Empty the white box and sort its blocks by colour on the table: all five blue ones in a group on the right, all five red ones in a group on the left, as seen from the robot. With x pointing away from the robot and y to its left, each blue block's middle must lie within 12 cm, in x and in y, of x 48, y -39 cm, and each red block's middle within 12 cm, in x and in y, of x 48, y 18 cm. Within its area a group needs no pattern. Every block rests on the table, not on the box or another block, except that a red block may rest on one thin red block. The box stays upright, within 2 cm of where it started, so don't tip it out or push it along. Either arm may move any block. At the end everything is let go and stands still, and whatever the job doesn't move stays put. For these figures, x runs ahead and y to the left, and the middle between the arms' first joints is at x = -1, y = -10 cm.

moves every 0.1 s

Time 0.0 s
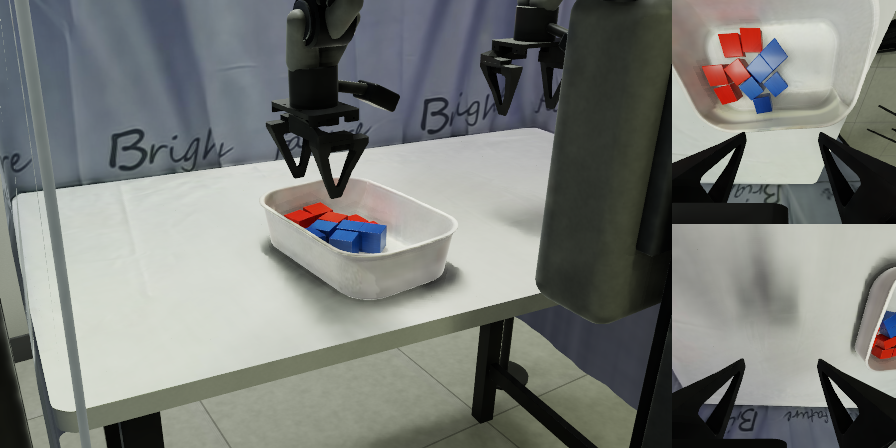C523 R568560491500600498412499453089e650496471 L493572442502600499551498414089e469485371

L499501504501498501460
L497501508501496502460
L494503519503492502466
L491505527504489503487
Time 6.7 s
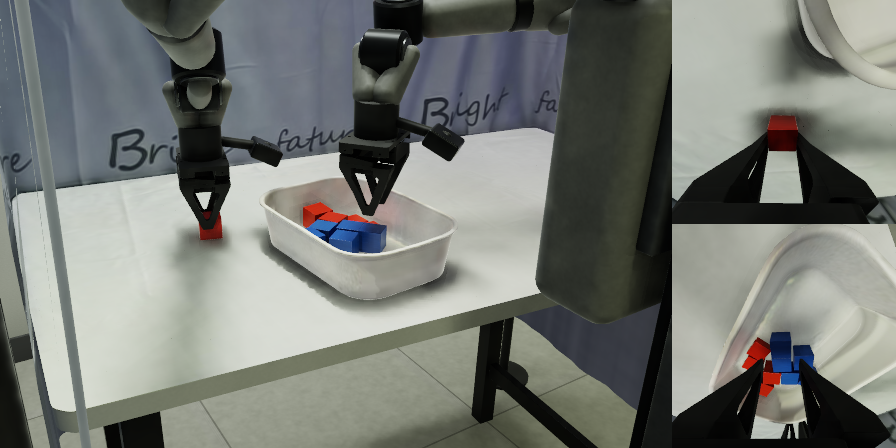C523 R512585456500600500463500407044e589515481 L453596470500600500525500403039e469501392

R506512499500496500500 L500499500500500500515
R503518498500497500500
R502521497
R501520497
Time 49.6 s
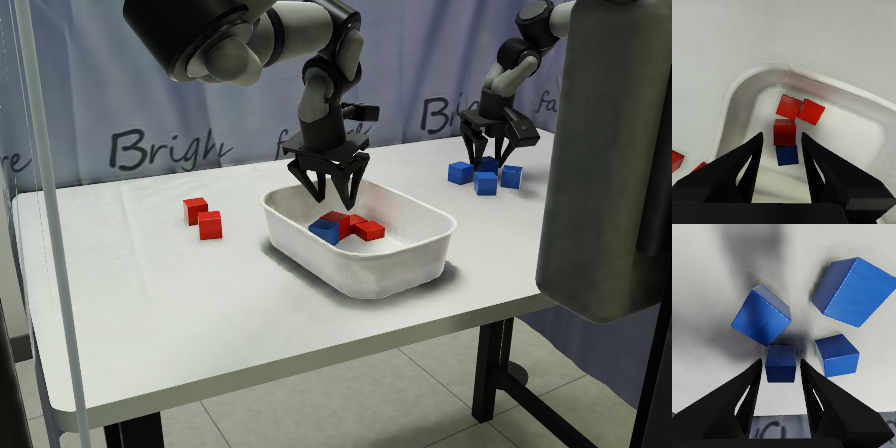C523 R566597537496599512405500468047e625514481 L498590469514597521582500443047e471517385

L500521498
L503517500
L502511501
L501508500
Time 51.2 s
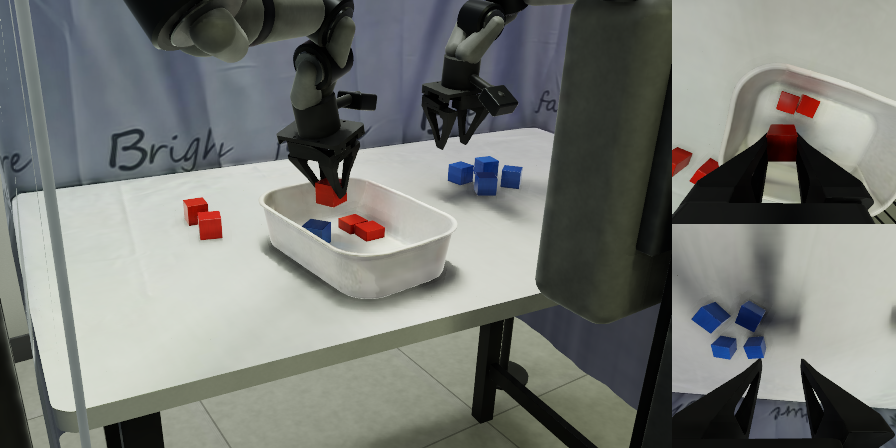C523 R544580513497600508416502445047e621507484 L495582468518596519578498438029e469509383

R453492451498485499500 L433471494501512502490
R452493451498484499500 L425485490500513502490
R452494450498484499500 L423499488498513502490
R452495449498484499500 L427506489498514502490
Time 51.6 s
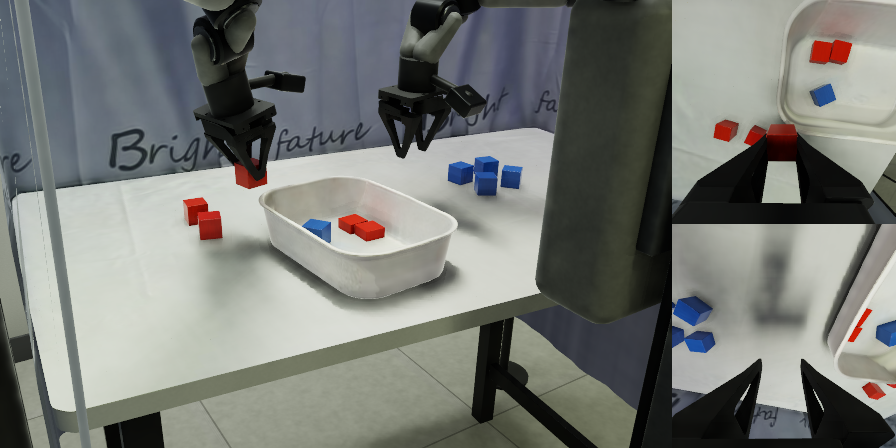C523 R525578494497600505430501429047e608510485 L467577466520597517565500424029e467495377

R454498450498485499500 L433514492499515502490
R454499450498485499500 L444522492499515500490
R454501449498485499500 L461533492498514499490
R454501449498486499500e446494490 L475537495499513499490
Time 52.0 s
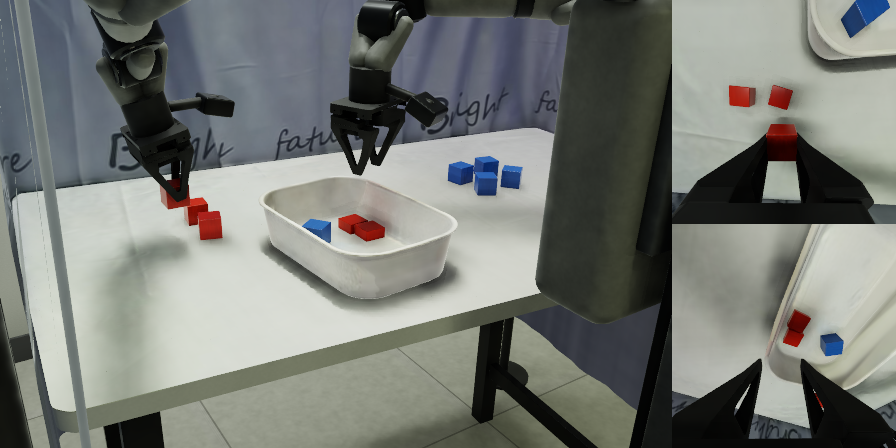C523 R508579474499600501446500416047e590513483 L444585464521597513548501412029e467500380

R459503454498489499500e450491488 L490535498499509499490
R461502461499492500500 L497532499499505499490
R474510475500497500500 L501522499499503499490
R485519484 L501514500
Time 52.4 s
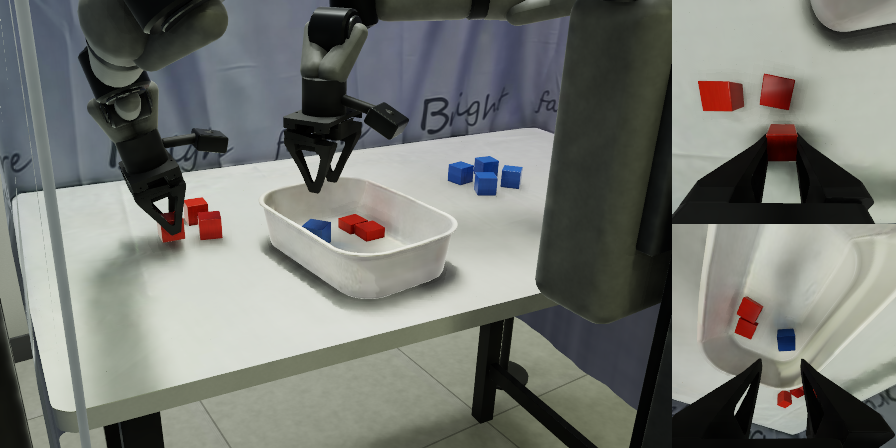C523 R494580460499600499454499411047e575512478 L442596463523597511542500409029e468508384

R497523493e492505494 L499506500
R501519498e496502497 L498502500
R500508502
R498502501
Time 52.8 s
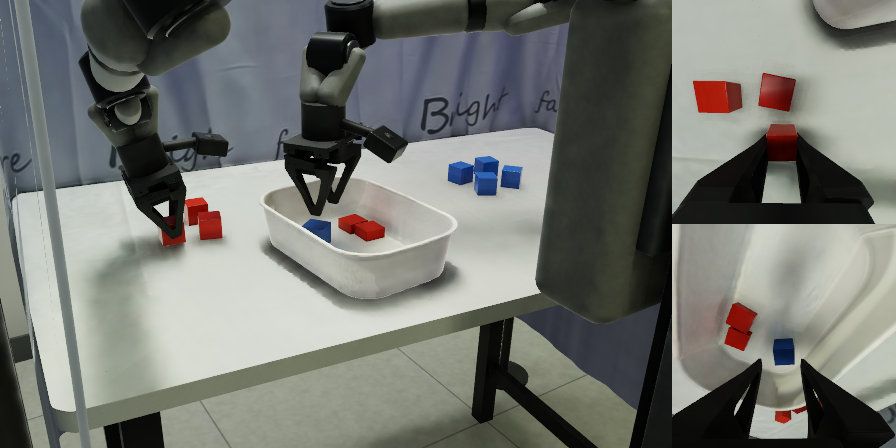C523 R495586459500600499454500411047e573514477 L442597463523597511542500409029e468509385

hold
R500501502
R500502502
hold
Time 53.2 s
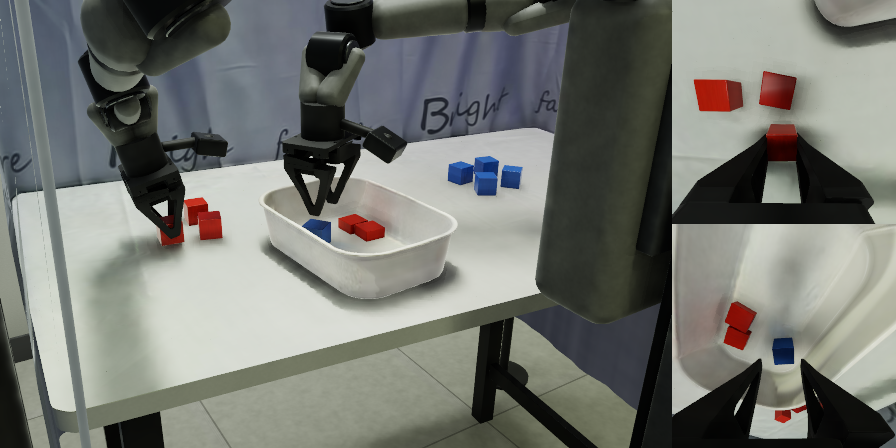C523 R495586460500600500454500411047e573514477 L442597463522597511542500409029e468509385

hold
hold
hold
R496500500500496500500 L500500500500500500516
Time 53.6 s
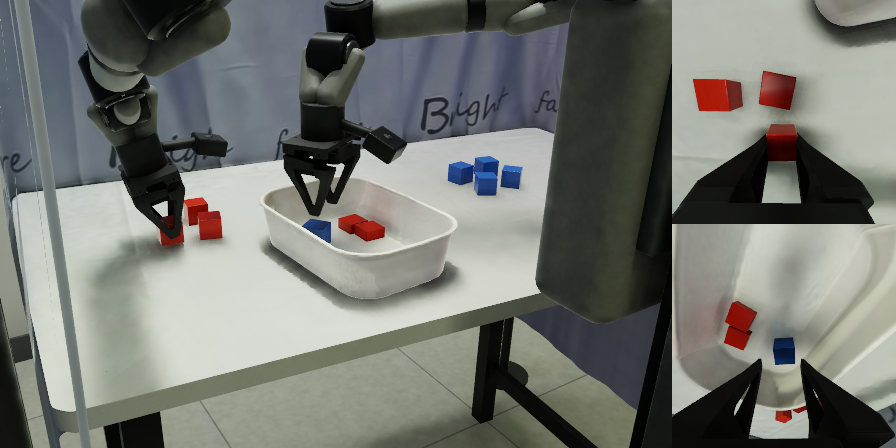C523 R495587460500600500454500411047e573514476 L442597463522597510542500409030e468509385

R492499501500493500500 L500499500500500500516
R491505499500493501500 L500499500500500500513
R492512498499495501500
R498519497
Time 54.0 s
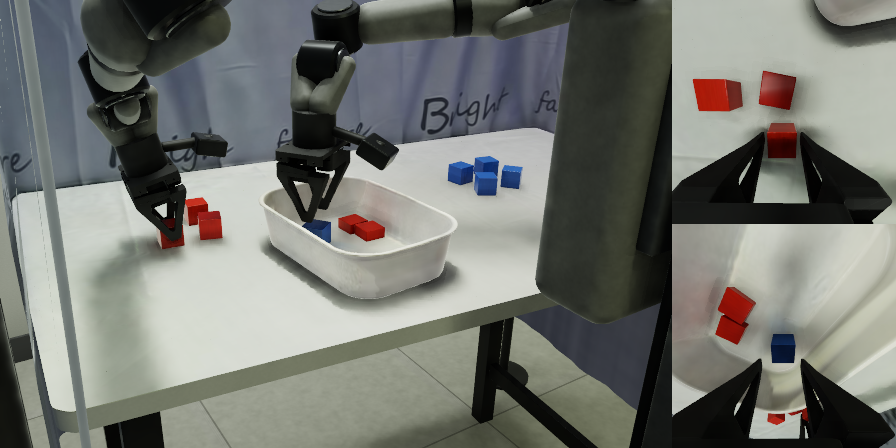C523 R492590461500600500461500408047e569515474 L442597463523597510542500409044e468509385

R501520497
R500516496
R500514497
R499508498
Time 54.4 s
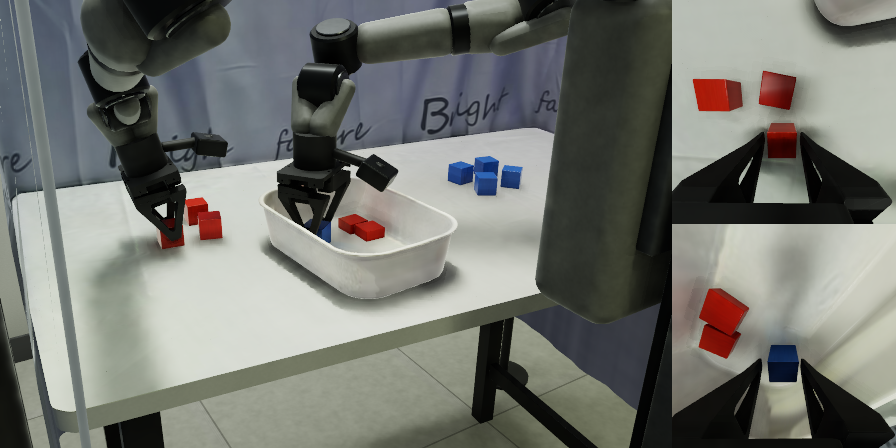C523 R492597460500600500461500408047e568519472 L442597463523597510542500409044e468509385

R500505498
R500502498500500500470
R500501499500500500470
R500501498500500500483
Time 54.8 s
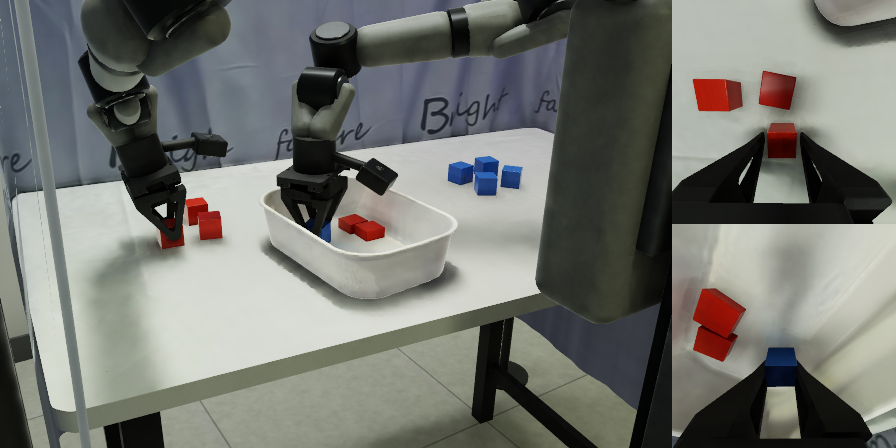C523 R492597460500600500461500408029e568520472 L442597463523597510542500409044e468509385

R500501499500500500489
R500501499500500500489
R500501499500500500489
R500495499
R501489499
R504476502
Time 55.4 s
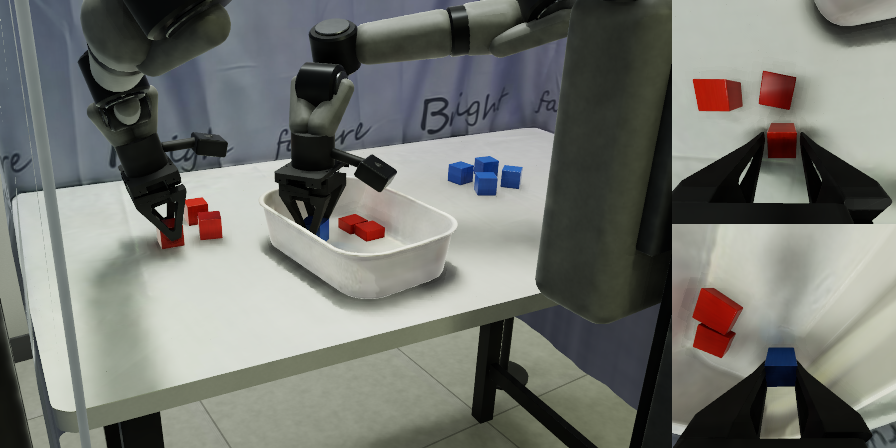C523 R491594459499600499461499408029e569519473 L442597463523597510542500409044e468509385

R508467508500501500490
R522465522501504499490 L500495500
R535465531501506499490 L500490500
R548472541502508499490 L508480501501504501500
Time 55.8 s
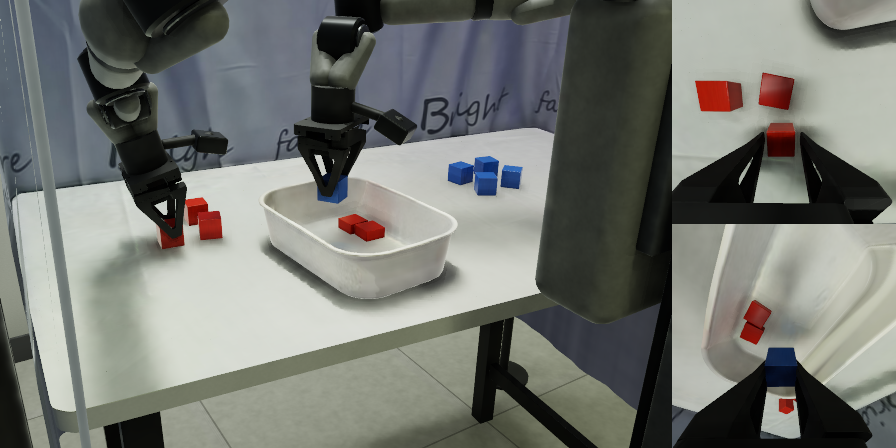C523 R500581466498600499456498410029e579510480 L443595463523597510541500409044e468508384

R554478545502510499490 L513472503501509503500
R557484545501513498490 L530470507503521506500
R557486545500514499490 L542472508505531508500
R556488543500514500490 L554478510506538510500
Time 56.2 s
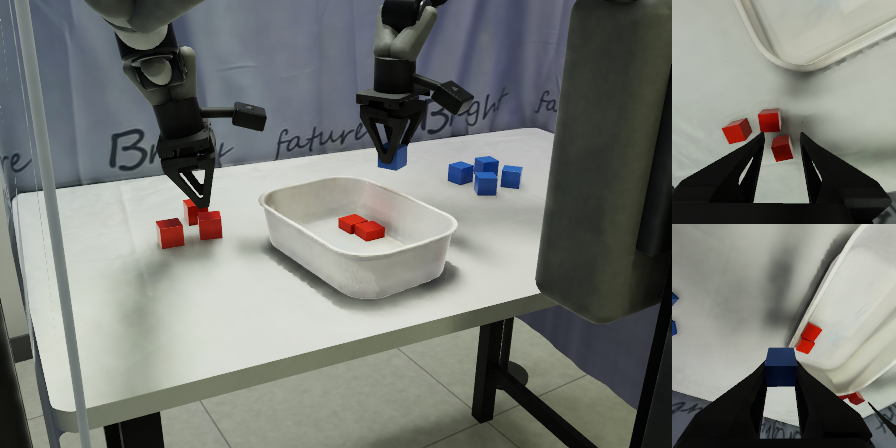C523 R521575482500600500443500418029e601502486 L456585465517598507508505400044e467500380

R555490544500514500490 L557481512507539511500
R555493544500514500490e549489497 L561485513507540510500
R555495542499513500490e546491494 L561487513507540510500
R558501539498513499490 L561493514507540510500
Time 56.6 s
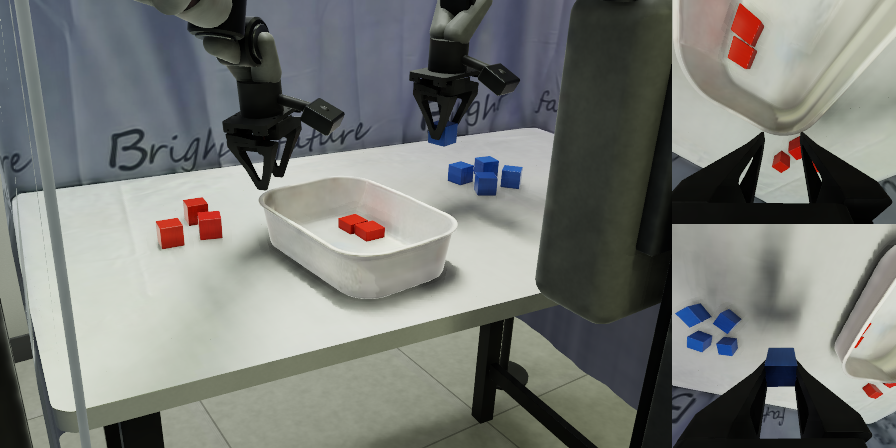C523 R542573499499600500428500430029e619497485 L479580468506600507453509412044e467498381

R558504538499513499490 L567495516508542509500
R556506541500513500490 L560502514507534507500
R557508542500513499490 L553507512505526505500
R557515540500513499490 L532516508503515503500
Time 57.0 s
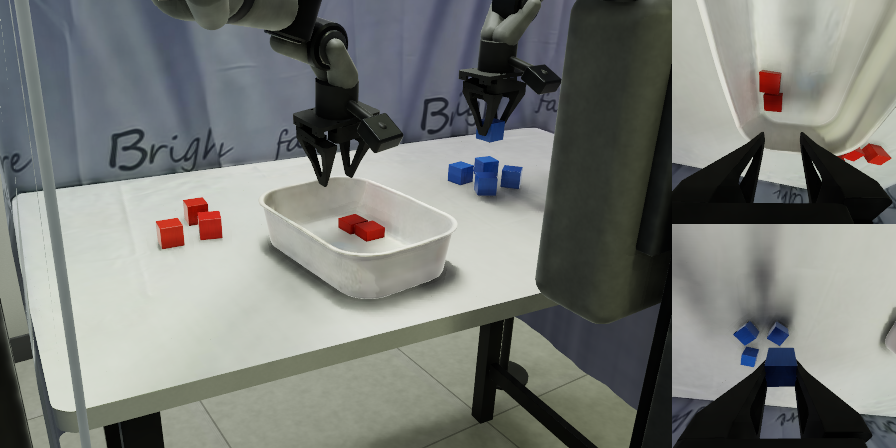C523 R563576515499600500417499444029e630495481 L500581473500599514420508441044e469503388

R555518538500513499490 L519523504501507501500
R549522532499512499490 L508521501
R544526528499511499490 L503518499
R532530519499508500490e504524498 L502508501
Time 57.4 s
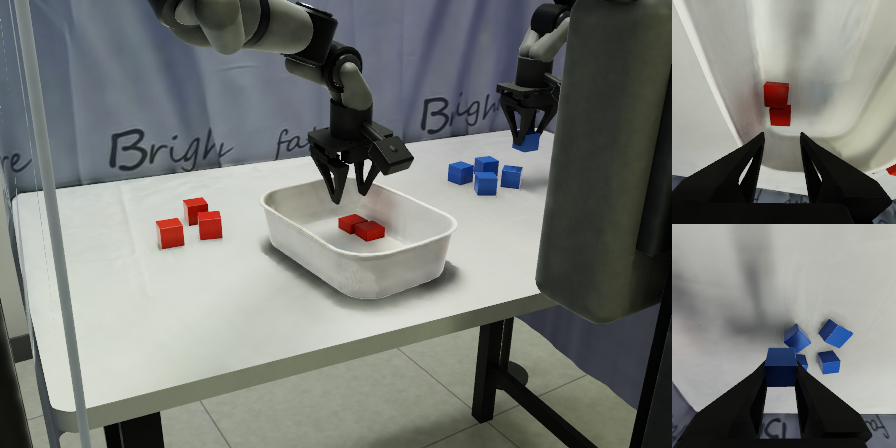C523 R582584529500600501409500458029e635499480 L503588474499599514417507444044e470507390

R524532514499506500490e501527498 L503503501
R513531504498503500490 L502501501
R504528499 L502501501
R497518498 L502501501
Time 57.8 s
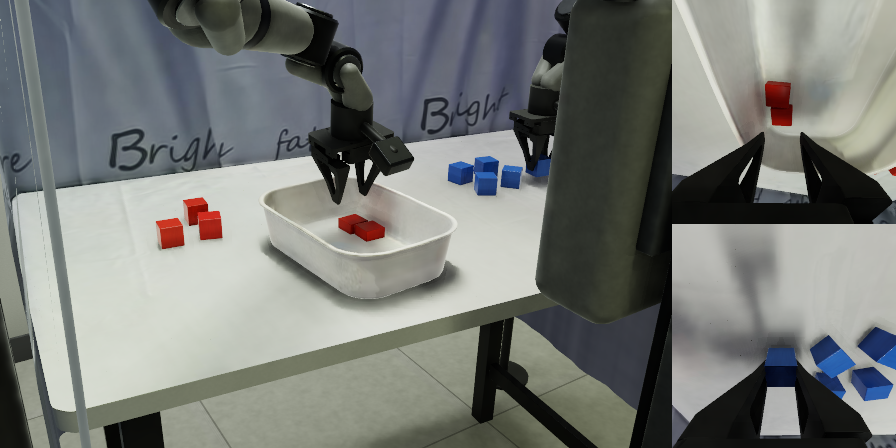C523 R588596531501600500407501462029e634507479 L504588474500599514417508444044e470507391

R497510500
R499503502
hold
hold
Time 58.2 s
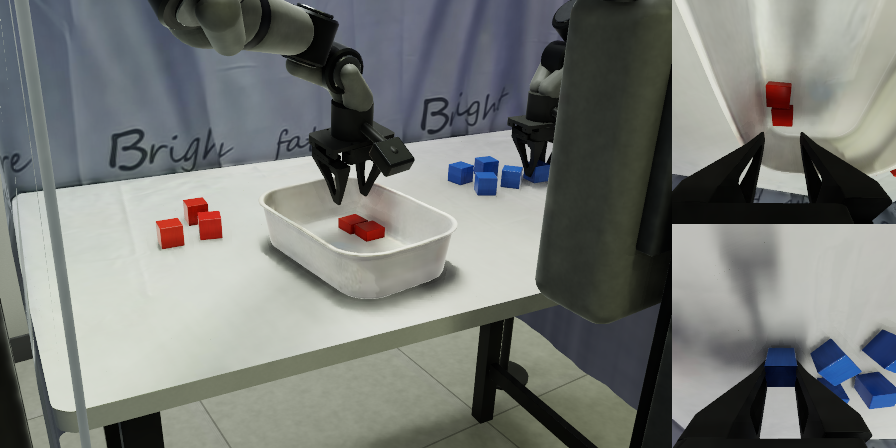C523 R587598531500600500407500462029e634509479 L504588474500599514417508444044e470508391

R499498501
hold
hold
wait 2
R500499500500501500519 L501504500
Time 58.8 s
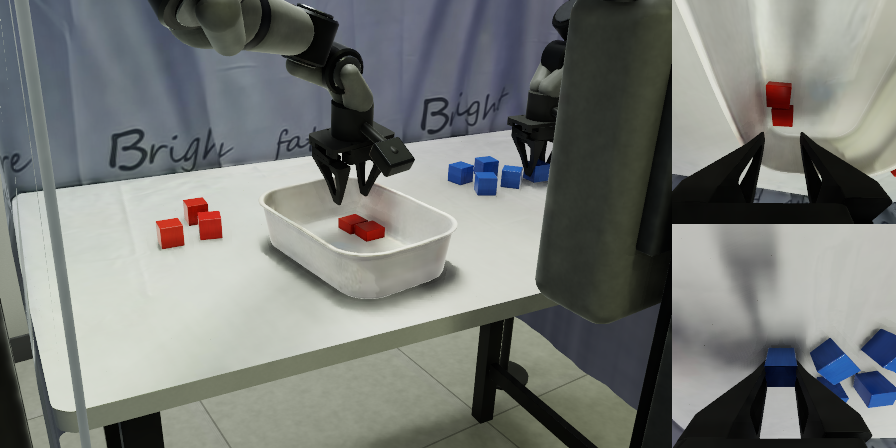C523 R587598531500600500407500462031e633509479 L504588474500599514417508444044e470508391

R500499500500501500519 L503508500500499500500
R501499500500500500515 L503515499
L502520500
R500495500 L500519500
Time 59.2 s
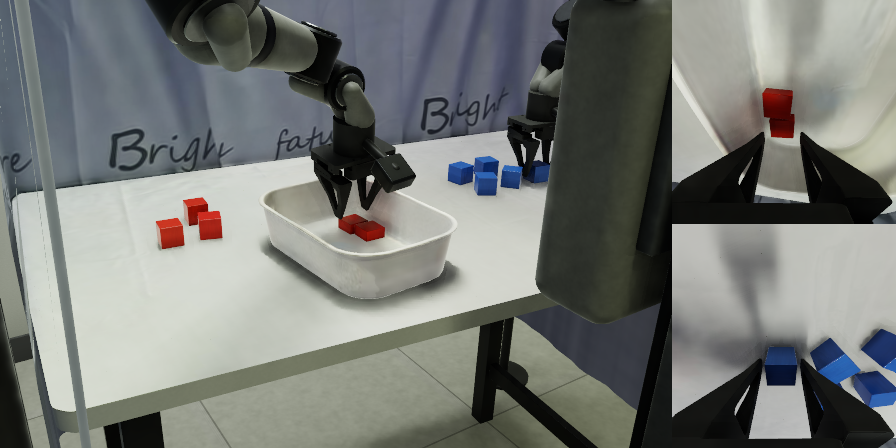C523 R587598531500600500407500462047e634509479 L504595474500599514417508444044e471511392

R500490500 L502515500
R500481500 L502508501
R502475499 L500505502
R503472498 L499502502501499500475
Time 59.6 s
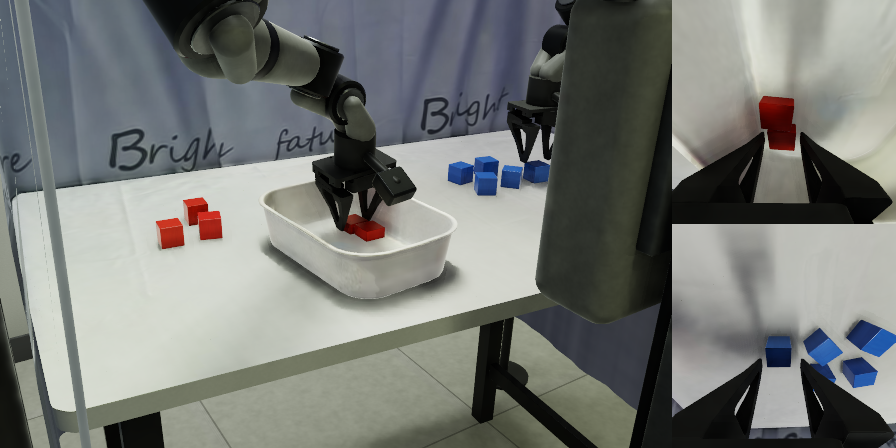C523 R586590531499600500407499463047e635504479 L505598474500599514418508444038e472513392

R505471497 L499501501501499500475
R506474495 L500500500500499500486
R507476494 L500500500500500500490
R506483494 L500500500500500500490
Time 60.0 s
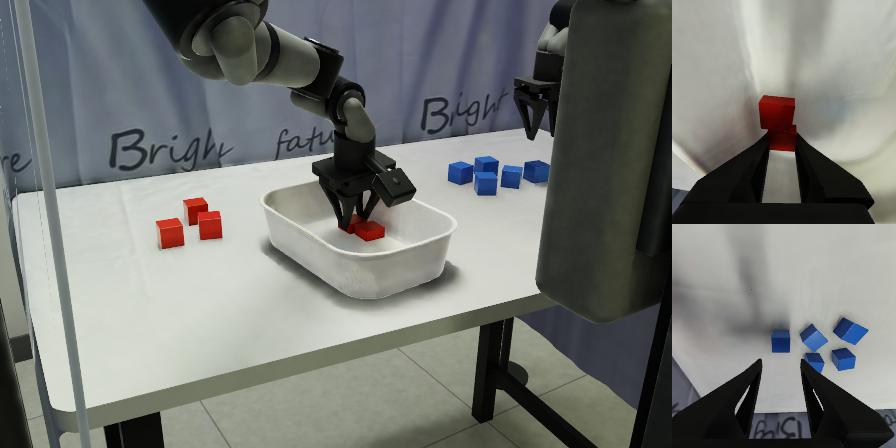C523 R588580529499600500408499462047e638497478 L505599474500599515418508444029e472513392

R505488496 L500500500500500500490
R503495497 L500494500
R501499498 L500489500
L498477499500499500490
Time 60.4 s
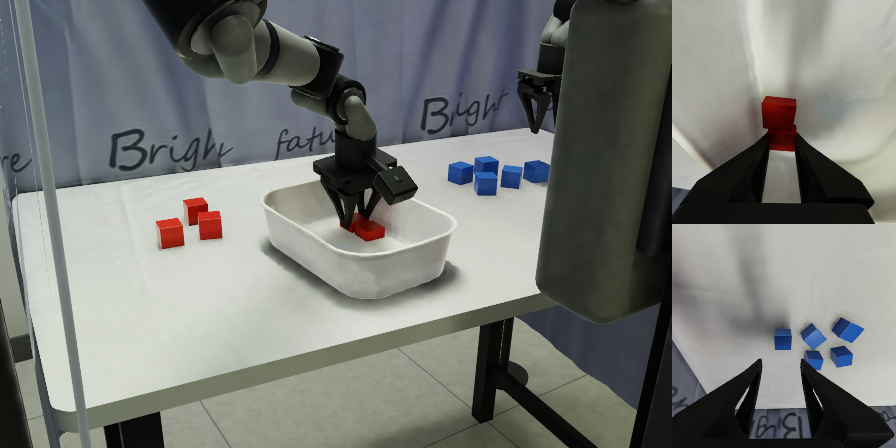C523 R589578529500600500407500462047e640494477 L505597474501599514418509444029e471512391

L494466498500498500490
L479459493499494501490
L466458488499491502490
L447464482499488504490
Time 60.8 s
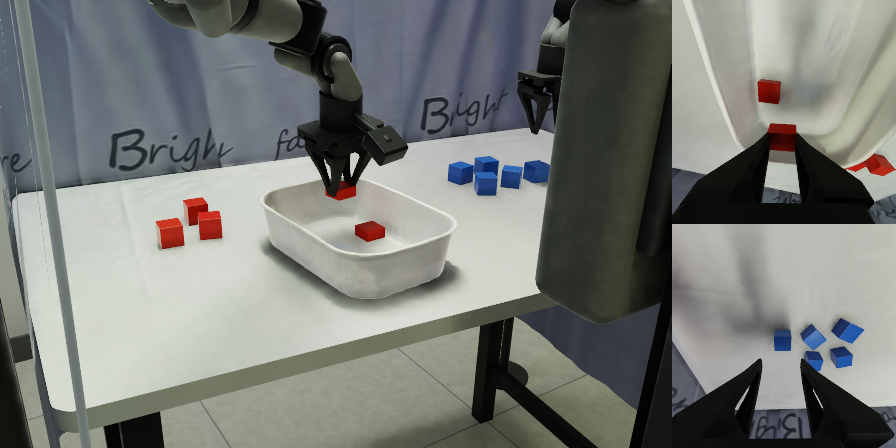C523 R589578528500600500407500462047e640494477 L498583470500599513423508437029e469501385

L440473477499487503490
L436486474498486502490
L438494474498487502490
L438504474498486502490
